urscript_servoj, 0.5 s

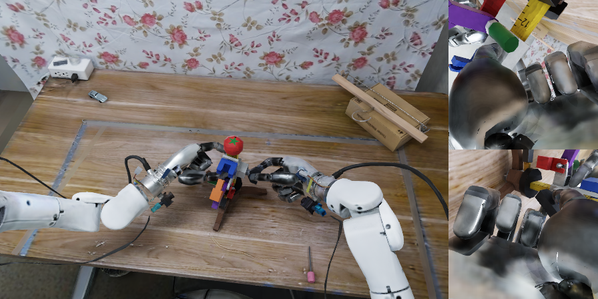R joints -59 -24 -4 -125 -4 -54 38, 506 -77 167, 17 97 -18, -73 25 63, 11, tips 34 -148 240, 32 -169 241, 29 -143 144, 51 -138 138, 63 -148 117. L joints -11 44 125 -78 -29 -42 42, 525 -15 169, -6 -96 -26, 100 -7 2, 26, tips -42 152 229, -42 189 229, -14 157 133, 6 159 130, 23 168 117. Camera 36 -36 891, 60 4 -80, 6 -100 0
servoj([-1.0249, -0.4196, -0.0772, -2.1840, -0.0671, -0.9375, 0.6714]) # right
rq_move(226) # right
set_thumb([0.034, -0.148, 0.240]) # right
set_index([0.032, -0.169, 0.241]) # right
set_middle([0.029, -0.143, 0.144]) # right
set_ring([0.051, -0.138, 0.138]) # right
set_little([0.063, -0.148, 0.117]) # right
servoj([-0.1900, 0.7732, 2.1763, -1.3684, -0.5108, -0.7395, 0.7256]) # left
rq_move(184) # left
set_thumb([-0.042, 0.152, 0.229]) # left
set_index([-0.042, 0.189, 0.229]) # left
set_middle([-0.014, 0.157, 0.133]) # left
set_ring([0.006, 0.159, 0.130]) # left
set_little([0.023, 0.168, 0.117]) # left

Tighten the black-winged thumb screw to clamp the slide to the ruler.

servoj([-0.5927, -0.5525, -0.2326, -1.7811, 0.3273, -1.3904, 0.8437]) # right
rq_move(255) # right
servoj([-0.1888, 0.7729, 2.1753, -1.3683, -0.5103, -0.7354, 0.7341]) # left
rq_move(255) # left
set_thumb([-0.043, 0.151, 0.229]) # left
